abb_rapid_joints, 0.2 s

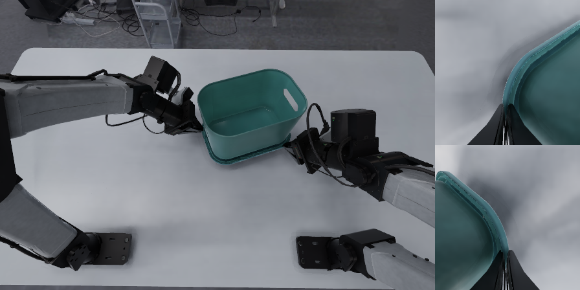R joints 11 70 26 -10 -16 68, 270 -209 57, 49 38 -78, -61 -48 -62, 5. L joints -25 110 67 -25 33 -37, 329 52 46, 3 -63 -78, 8 -78 63, 5. Camera 56 -8 555, 39 1 -92, 2 -100 0
T_ROB_R: MoveAbsJ [11.5,69.9,26.1,-10.4,-16.2,68.4], vmax, fine, tool0;
T_ROB_R: g_MoveTo 5.5;
T_ROB_L: MoveAbsJ [-25.4,110.5,66.6,-25.0,33.4,-36.8], vmax, fine, tool0;
T_ROB_L: g_MoveTo 5.1;

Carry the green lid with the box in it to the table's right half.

T_ROB_R: MoveAbsJ [1.9,67.1,24.2,-12.5,-19.4,62.7], vmax, fine, tool0;
T_ROB_R: g_MoveTo 0.0;
T_ROB_L: MoveAbsJ [-30.8,114.6,74.7,-25.9,31.9,-39.3], vmax, fine, tool0;
T_ROB_L: g_MoveTo 0.1;
